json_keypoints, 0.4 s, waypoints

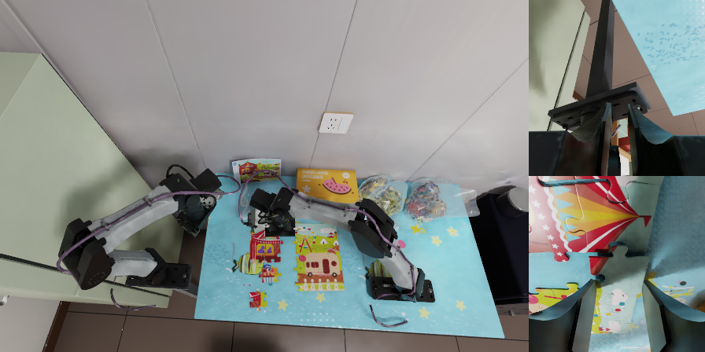R 186 -27 19, 1 2 -100, 100 6 1, 44. L 127 284 116, 0 0 -100, -47 -88 0, 16. Camera -126 46 1001, 47 2 -88, 6 -100 1
{"right": {"points": [184.6, -29.5, 138.7, 153.7, -29.4, 18.4, 218.0, -25.6, 19.1]}, "left": {"points": [127.8, 283.7, 235.6, 118.9, 267.6, 115.6, 135.7, 299.6, 115.5]}}

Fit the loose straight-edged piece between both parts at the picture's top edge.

{"right": {"points": [184.5, -29.4, 132.3, 175.1, -30.2, 12.3, 195.1, -28.7, 12.4]}, "left": {"points": [127.8, 283.9, 235.5, 118.9, 268.1, 115.6, 135.4, 299.5, 115.5]}}
